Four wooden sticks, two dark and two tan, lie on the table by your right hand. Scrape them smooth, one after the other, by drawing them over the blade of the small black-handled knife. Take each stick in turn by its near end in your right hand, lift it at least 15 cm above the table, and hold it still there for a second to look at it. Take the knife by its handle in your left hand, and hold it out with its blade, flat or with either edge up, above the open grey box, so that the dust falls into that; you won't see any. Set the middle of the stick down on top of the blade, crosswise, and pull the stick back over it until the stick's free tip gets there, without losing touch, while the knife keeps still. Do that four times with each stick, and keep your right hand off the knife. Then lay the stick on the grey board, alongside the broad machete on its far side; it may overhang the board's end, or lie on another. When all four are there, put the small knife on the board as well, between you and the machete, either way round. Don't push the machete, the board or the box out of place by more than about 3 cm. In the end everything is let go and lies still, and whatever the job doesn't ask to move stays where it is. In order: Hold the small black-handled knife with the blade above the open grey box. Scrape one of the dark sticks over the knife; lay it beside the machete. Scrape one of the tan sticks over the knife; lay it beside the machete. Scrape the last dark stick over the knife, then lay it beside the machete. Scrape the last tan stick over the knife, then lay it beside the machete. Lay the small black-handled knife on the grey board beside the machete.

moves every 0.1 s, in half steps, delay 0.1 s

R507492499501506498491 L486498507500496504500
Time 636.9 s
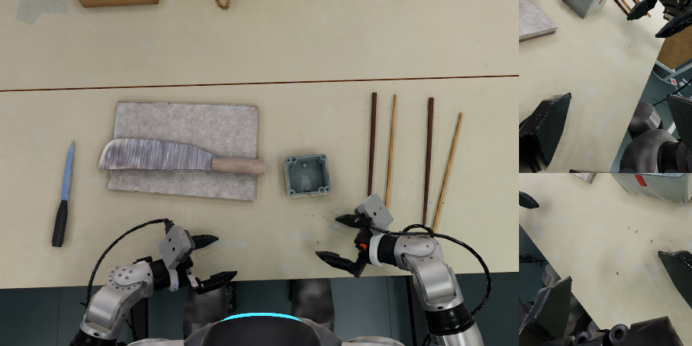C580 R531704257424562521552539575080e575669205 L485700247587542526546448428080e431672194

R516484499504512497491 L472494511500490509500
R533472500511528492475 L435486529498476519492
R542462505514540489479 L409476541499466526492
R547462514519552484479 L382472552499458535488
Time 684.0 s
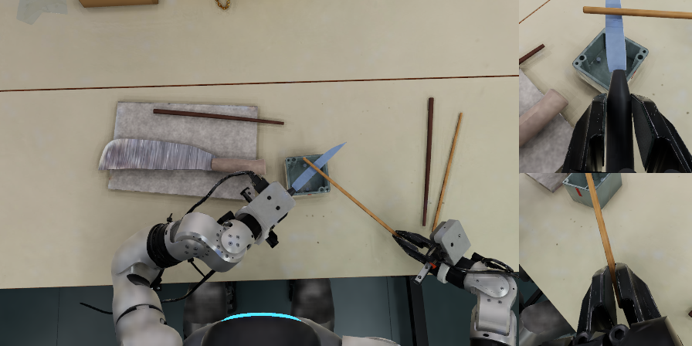C580 R565699255433555550560500580006e577659193 L511692273555566550566503425020e450676245

R542504467495500496500
R526484479
R511464490
R468456525
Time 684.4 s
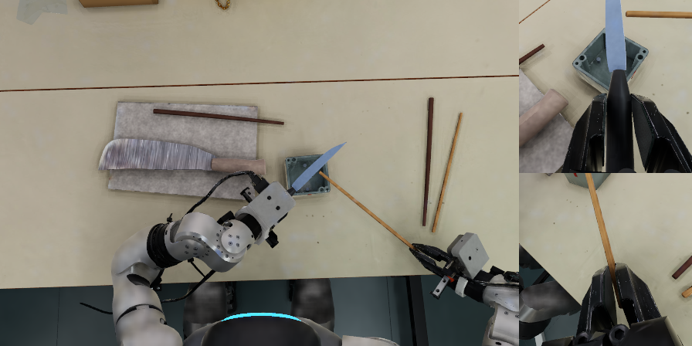C580 R570698251434558548560501580006e577658193 L511692273555566550566503425020e450676245

R430460553505500504500
R398470573507500508500
R387478579506502512500
R389488573503502512500
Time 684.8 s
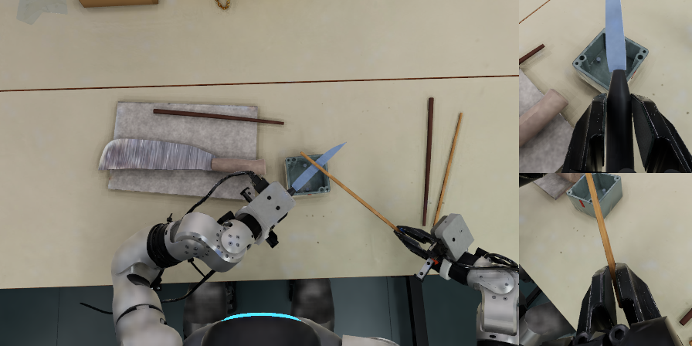C580 R555691264433554551559497581006e579656197 L511692273555566550566503425020e450676245

R398496564499502511500
R437504534496502509500
R471510506493502505500
R492510494495502502500
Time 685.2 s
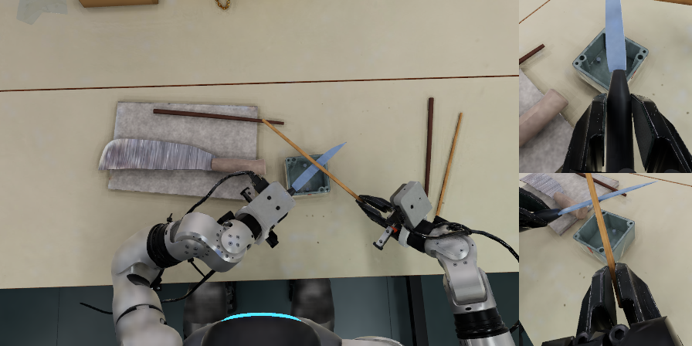C580 R543691272431551552560499580006e580658204 L511692273555566550566503425020e450676245

R495502497
R496500498
hold
hold
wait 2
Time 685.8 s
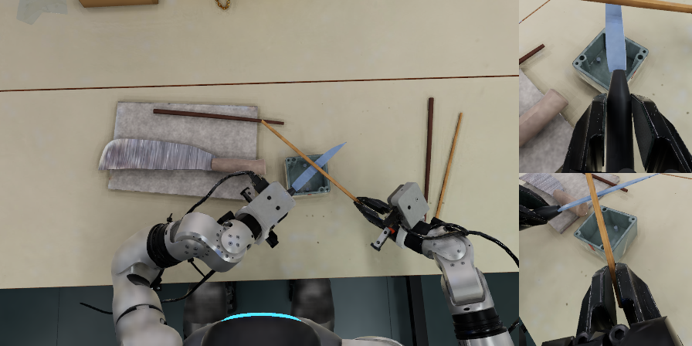C580 R543691272431551551560500580006e580659204 L511692273555566550566503425020e450676245

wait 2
R488500507502500505500
R474500517505500509500
R478512514501500503500
R491524505495500496500
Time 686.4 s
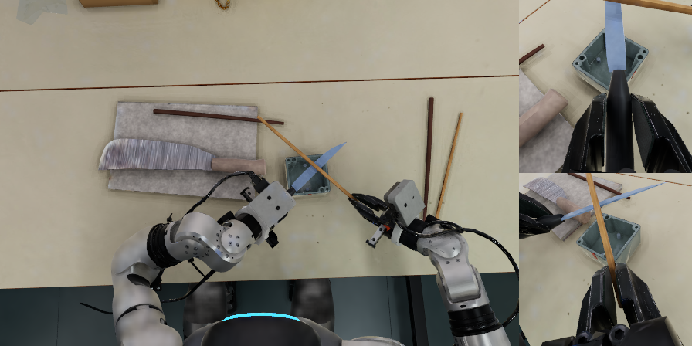C580 R539691274429548552560501580006e580660205 L511692273555566550566503425020e450676245

R510522494495500493500
R519512489496500494500
R531508482499500493500
R537506478499498493500
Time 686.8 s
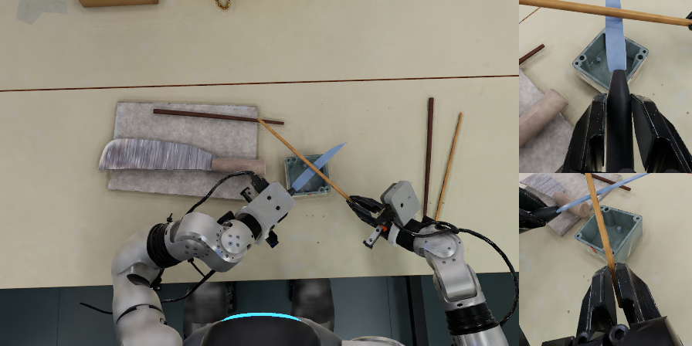C580 R541694272430551551561503579006e580660204 L511692273555566550566503425020e450676245

R547510471500498491500
R553512468500498491500
R559514464500498491500
R563516461500498491500
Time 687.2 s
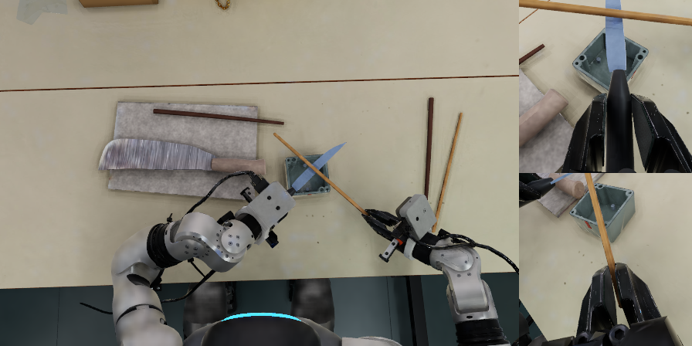C580 R550697265432554549560503580006e579658199 L511692273555566550566503425020e450676245

R566518460498498490500
R566520459498498490500
R562518459498500490500
R559518460497500492500
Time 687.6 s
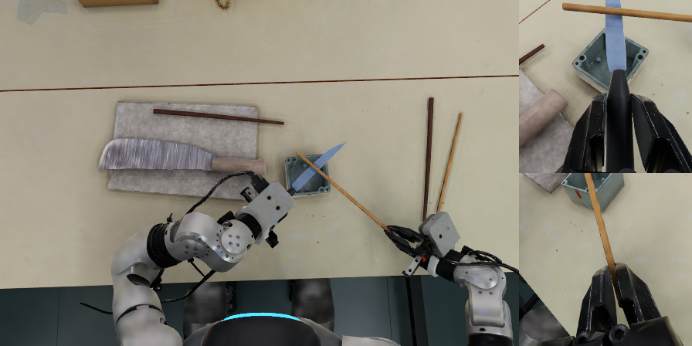C580 R561700258434558548560502580006e578657195 L511692273555566550566503425020e450676245

R551512462495498491500
R547506467495498491500
R530484479496500494500
R516464490
